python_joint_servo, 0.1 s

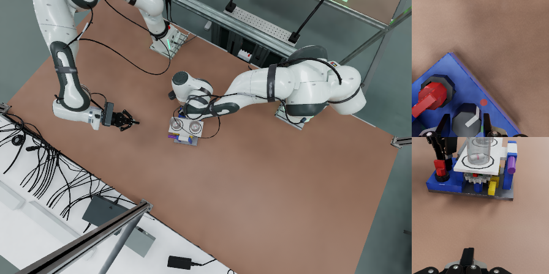R joints -21 48 34 -89 24 109 -124, 587 -286 104, -39 69 -61, 87 49 0, 2. L joints -32 45 -33 -92 32 127 31, 356 -64 62, 2 1 -100, -94 33 -2, 40. Camera 594 201 971, -16 -10 -98, -51 86 -1
right.servo_j([-0.367, 0.846, 0.601, -1.547, 0.412, 1.900, -2.163])
right.gripper.move(0.002)
left.servo_j([-0.555, 0.781, -0.578, -1.598, 0.563, 2.212, 0.544])
left.gripper.move(0.040)

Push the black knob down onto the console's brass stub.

left.servo_j([-0.552, 0.766, -0.577, -1.613, 0.555, 2.209, 0.558])
